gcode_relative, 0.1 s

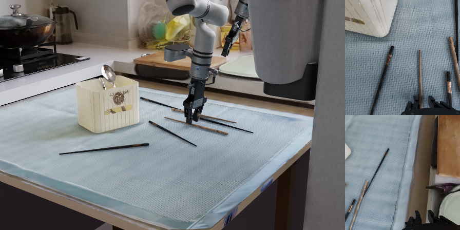R 339 -326 172, 37 8 -93, 21 -98 -1, 19. L 294 -29 23, 17 -2 -99, -11 -99 0, 24. Camera -435 1183 511, 52 -79 -32, -84 -55 -1

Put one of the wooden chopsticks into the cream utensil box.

T1 G91 G1 X0.0 Y0.0 Z0.0 A0.0 B0.0 C0.0 S19.6
T2 G91 G1 X1.2 Y0.4 Z-2.3 A0.1 B-0.1 C0.0 S24.3
